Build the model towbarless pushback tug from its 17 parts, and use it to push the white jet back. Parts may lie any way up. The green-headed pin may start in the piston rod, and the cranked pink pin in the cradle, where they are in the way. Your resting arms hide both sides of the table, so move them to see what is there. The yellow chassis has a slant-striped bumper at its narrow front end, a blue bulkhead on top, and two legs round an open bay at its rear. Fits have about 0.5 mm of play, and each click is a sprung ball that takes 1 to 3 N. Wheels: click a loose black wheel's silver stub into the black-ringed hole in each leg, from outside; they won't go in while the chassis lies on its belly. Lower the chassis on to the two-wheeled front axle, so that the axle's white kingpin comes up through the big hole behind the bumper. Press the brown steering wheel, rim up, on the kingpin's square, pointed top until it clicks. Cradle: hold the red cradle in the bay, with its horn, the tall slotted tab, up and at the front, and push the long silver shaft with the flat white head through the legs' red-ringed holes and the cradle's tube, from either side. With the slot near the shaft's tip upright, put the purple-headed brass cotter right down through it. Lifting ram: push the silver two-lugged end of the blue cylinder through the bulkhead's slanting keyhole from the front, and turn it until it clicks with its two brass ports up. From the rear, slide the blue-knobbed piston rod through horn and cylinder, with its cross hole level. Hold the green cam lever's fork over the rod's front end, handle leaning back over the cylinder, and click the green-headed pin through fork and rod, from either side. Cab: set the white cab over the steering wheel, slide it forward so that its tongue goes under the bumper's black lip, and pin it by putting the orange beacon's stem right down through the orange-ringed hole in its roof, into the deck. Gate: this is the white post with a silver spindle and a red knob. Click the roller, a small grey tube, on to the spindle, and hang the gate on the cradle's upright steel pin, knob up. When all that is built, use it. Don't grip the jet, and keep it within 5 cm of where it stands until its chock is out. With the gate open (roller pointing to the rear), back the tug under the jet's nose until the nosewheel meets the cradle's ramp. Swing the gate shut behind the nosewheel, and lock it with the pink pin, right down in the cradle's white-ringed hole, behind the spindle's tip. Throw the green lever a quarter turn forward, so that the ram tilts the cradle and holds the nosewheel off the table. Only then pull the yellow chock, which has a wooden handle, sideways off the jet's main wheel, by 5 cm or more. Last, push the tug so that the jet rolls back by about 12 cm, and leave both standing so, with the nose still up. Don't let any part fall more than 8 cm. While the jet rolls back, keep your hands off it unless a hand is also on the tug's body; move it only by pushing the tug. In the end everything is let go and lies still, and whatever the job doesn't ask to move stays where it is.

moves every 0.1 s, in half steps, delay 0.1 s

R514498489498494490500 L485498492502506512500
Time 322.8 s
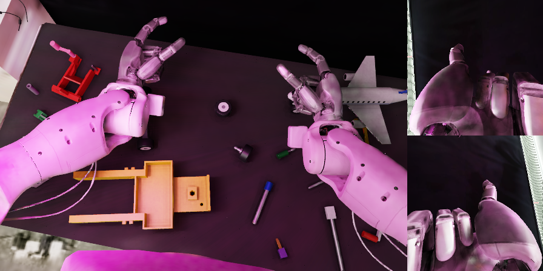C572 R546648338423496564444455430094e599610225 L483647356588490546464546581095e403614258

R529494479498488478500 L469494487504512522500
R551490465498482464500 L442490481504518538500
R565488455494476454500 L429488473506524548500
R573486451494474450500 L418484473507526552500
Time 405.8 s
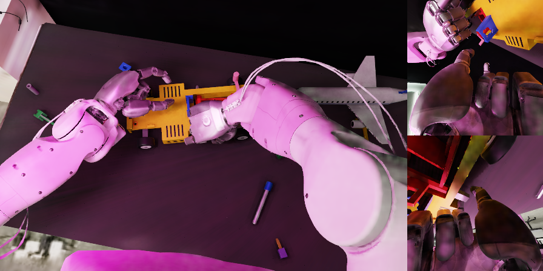C572 R499691308494599511599507493034e548588259 L478666331581557512483502599043e391625238

R504468487
R503460481e540460497
R504466487e544474495
R503476493
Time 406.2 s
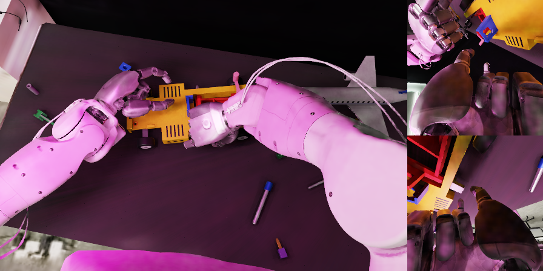C572 R500684304494599511600507493034e552582259 L478666331581557512483502599043e391625238

R501490496
hold
hold
hold
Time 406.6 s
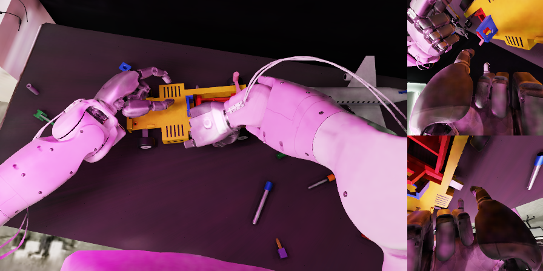C572 R500683304494599511599507493034e555579258 L478666331581557512483502599043e391625238

R513502482498498498500
R526504463496496499500
R545506440491494497500
R560508421487492496500e555480487
R563510416488492498500e556482485
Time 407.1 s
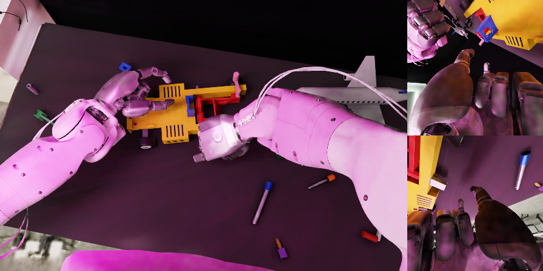C572 R509684291496600505600504497034e560576257 L478666331581557512483502599043e391625238

R563510416488494498500
R563508414487494496500
R563508416489492496500
R561510417489492496500
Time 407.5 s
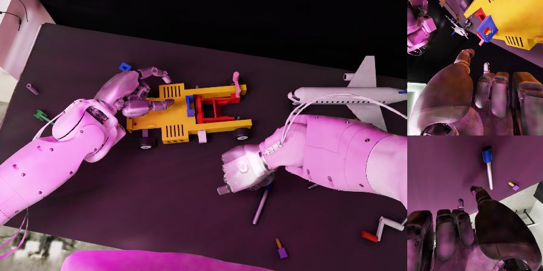C572 R523686272499600495600501503034e569572253 L478666331581557512483502599043e391625238

R561510415487492496500
R561510415488492498500
R561510415488494498500
R559508417487494496500
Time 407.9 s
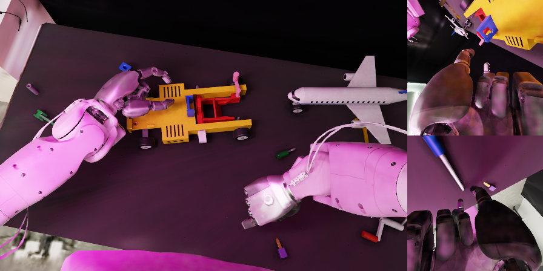C572 R536689254502599486600499509034e576570250 L478666331581557512483502599043e391625238

R559508419489492496500
R543506440491494497500
R528504461494498499500
R513502482
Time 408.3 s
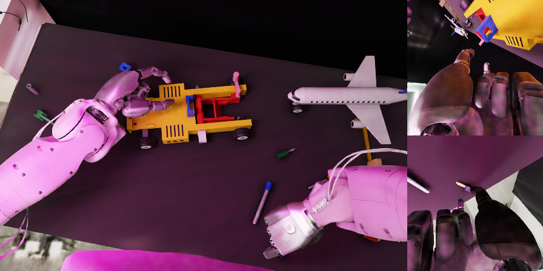C572 R546690240505598479599497513034e580570248 L478666331581557512483502599043e391625238

R501500496
hold
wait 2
R500510498
R501520494500498500500
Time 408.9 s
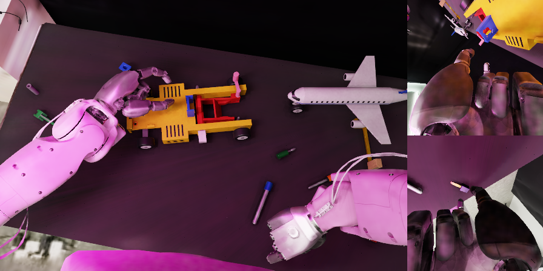C572 R546691240505598479599498513034e581571247 L478666331581557512483502599043e391625238

R502530489500496500495
R502536488500498502495
R500528490500500500495
R501516494
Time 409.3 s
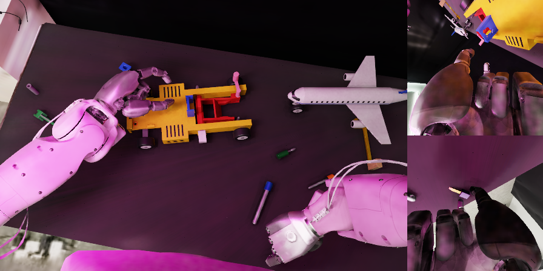C572 R546697238505598480599498514030e581576248 L478666331581557512483502599043e391625238

R502510498500500500487
R501506496500500500488
R502504498500500500480
R500502498500500500486
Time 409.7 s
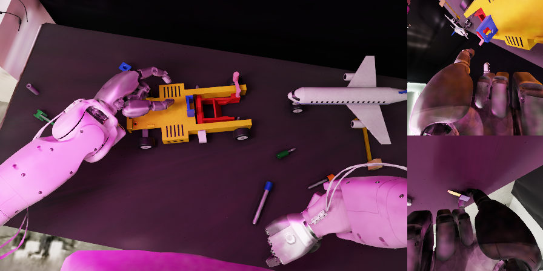C572 R546699237505598480599498514013e581577248 L478666331581557512483502599043e391625238

R500502500500500500489
R500502500500500500489
R500500500500500500489
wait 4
R498490500500514500490
R498478500500528500490
R496476503500544500490
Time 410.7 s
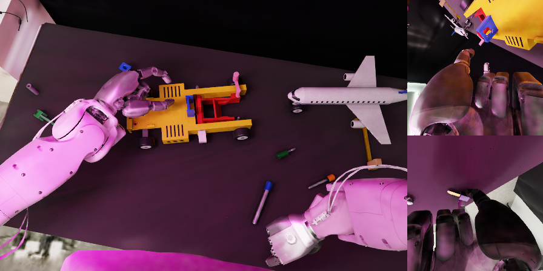C572 R546696237503598479600498504013e584576246 L478666331581557512483502599043e391625238

R492476503498558498490
R492480501498562498490
R494486503500562500490e559494443
R494490503500562500490e559502441
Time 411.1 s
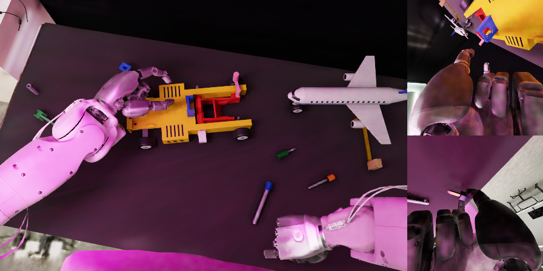C572 R544692238492598480589498455013e594572236 L478666331581557512483502599043e391625238

R492492501498562500490
R492496501498562500490
R492500501500562500490
R494508501498562500490
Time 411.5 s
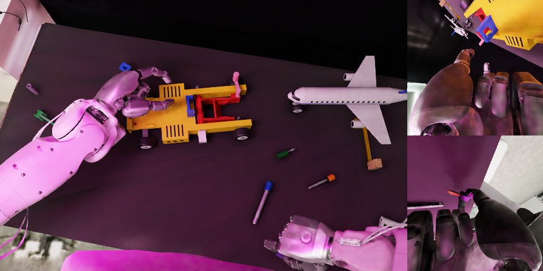C572 R542691239485598484564498423013e602574228 L478666331581557512483502599043e391625238

R494514501498562500490
R494528499498540500490
R498540498498520500490
R500528498500508500490
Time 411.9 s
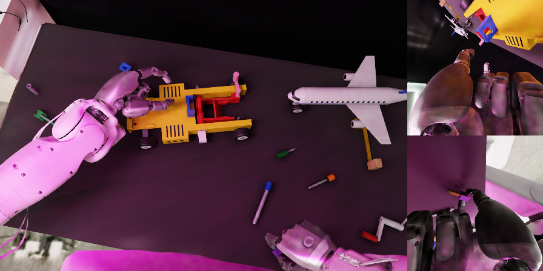C572 R541697239480597489537497407013e606580223 L478666331581557512483502599043e391625238

R500512498
R500504500
hold
hold
